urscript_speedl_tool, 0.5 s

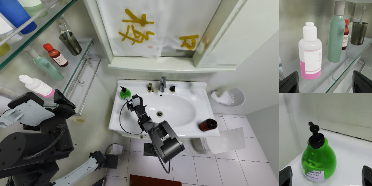R -83 674 348, -45 15 88, 89 0 46, 80. L -315 275 147, -57 -3 82, 82 -5 56, 65. Camera 828, -3 86 50, 100 4 0

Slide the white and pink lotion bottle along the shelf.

speedl(in_tool([-0.005, -0.008, 0.019, 0.05, 0.13, 0.00]), a=5) # right
rq_move(48) # right
speedl(in_tool([0.000, -0.002, 0.001, 0.03, -0.01, 0.01]), a=5) # left
rq_move(89) # left
